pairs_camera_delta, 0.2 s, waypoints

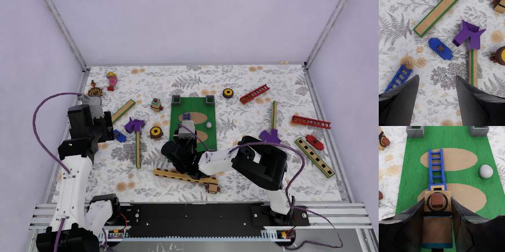R -11 37 997, 3 -70 71, 100 1 -4, 31. L -314 16 893, -7 -33 94, 99 -9 5, 52. Camera 944, -1 -51 -86

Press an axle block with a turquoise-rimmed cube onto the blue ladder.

R: position x=+0 y=+3 z=+5 rotation rx=-0.1 ry=+0.2 rz=-0.1 grip=-31 | L: position x=+0 y=+1 z=+0 rotation rx=+0.7 ry=-0.1 rz=-0.4 grip=+1
